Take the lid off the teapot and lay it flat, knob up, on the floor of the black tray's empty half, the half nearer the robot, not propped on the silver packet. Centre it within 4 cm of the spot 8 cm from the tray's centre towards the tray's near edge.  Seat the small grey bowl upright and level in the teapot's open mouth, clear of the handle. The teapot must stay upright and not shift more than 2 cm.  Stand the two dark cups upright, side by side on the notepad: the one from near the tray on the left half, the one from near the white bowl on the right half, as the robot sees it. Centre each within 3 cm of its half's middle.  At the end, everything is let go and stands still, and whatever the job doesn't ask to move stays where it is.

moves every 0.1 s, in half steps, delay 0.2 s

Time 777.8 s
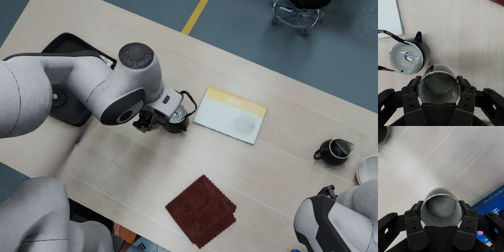C568 R587726273500600500527500404055e543588196 L478724343500600500454500411055e420590270

R470500561498514501490 L618492556500474500490
R471500560498514501490 L614492556497472499490
R469500559500514500490 L617490555497472499490e625550497
R468500558500514500490 L603510548499474498490
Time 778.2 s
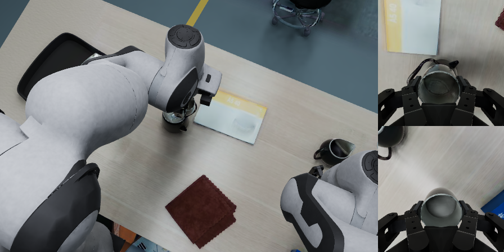C568 R580726285500600500517500401055e543588205 L503723354499600501473500404055e453595269

R469500559500514500490 L586532545499476498490
R469500559498514501490 L554566525500484500490
R469500559498514501490 L533576513500492500490
R473500551498512501490 L510572506
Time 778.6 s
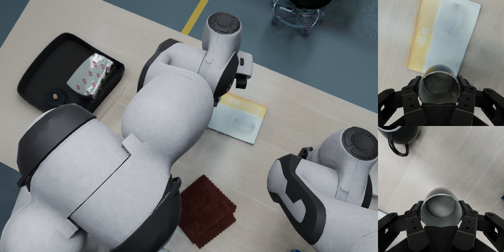C568 R574726297500600500507500400055e544589213 L520730362499600500489500401055e474606271

R477498544500510500490 L504570505
R488500521500506500490 L506560504
R495500507 L510552502e516524523
L508530503e505514520
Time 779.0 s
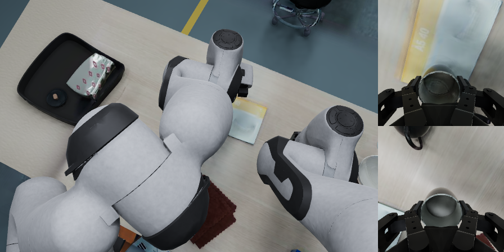C568 R569726306500600500500500400055e544590219 L520746362499600500491500400055e482614275

L504520505
L503508505
L508502503
L507496501
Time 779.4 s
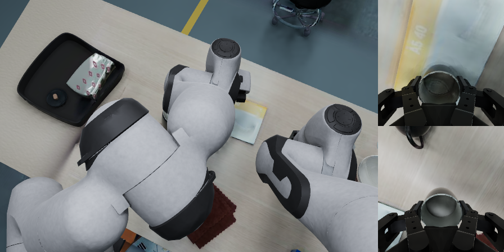C568 R570726306500600500500500400055e544590219 L520751362499600500491500400055e484617277

L504498500
L504498500
L504498500
L504498500
L504498500
L503498501
L503498501
hold
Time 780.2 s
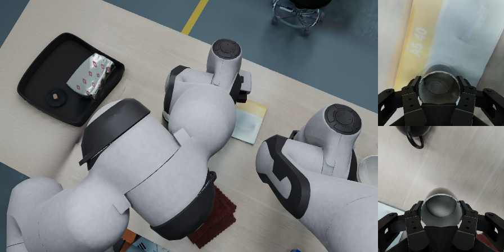C568 R569726306500600500500500400055e544590219 L521751362499600500491500400055e484617277

hold
L501498502500500500525
L501498502500500500525
L500476500500500500525
L498456501500500500519
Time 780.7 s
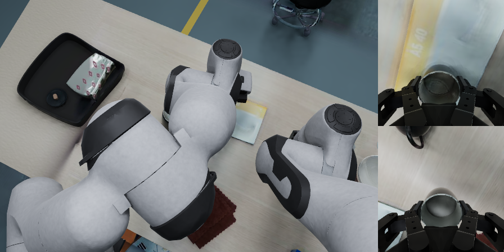C568 R569726306500600500500500400055e544590219 L521751362500600500491500400061e483616277

R492502515 L496412497498500501510
R484506532 L492386497
R468514567 L461380497
R458520589 L429394494
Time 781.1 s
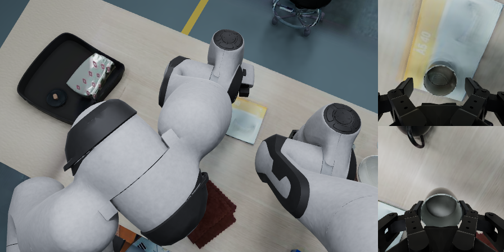C568 R568726308500600501500501400055e543591222 L522736363500600500490500400080e476609274

R450522604 L388432494
R450522604 L377454493e382440499
R451522606 L375468494e374450505
R449522607 L379466494
